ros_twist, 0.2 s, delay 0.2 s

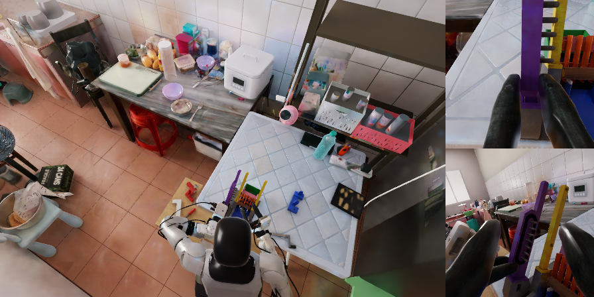R 245 -63 202, 85 48 22, 52 -82 -25, 53. L 294 34 108, 88 -36 -30, -38 -92 -2, 16. Camera -139 36 1199, 57 3 -82, 8 -100 2

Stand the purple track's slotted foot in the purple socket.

right_twist: {linear: {x: 0.000, y: 0.000, z: 0.000}, angular: {x: 0.00, y: 0.00, z: 0.00}}
right_gripper: {position: 0.053}
left_twist: {linear: {x: -0.009, y: 0.004, z: -0.015}, angular: {x: 0.00, y: 0.00, z: 0.00}}
left_gripper: {position: 0.000}
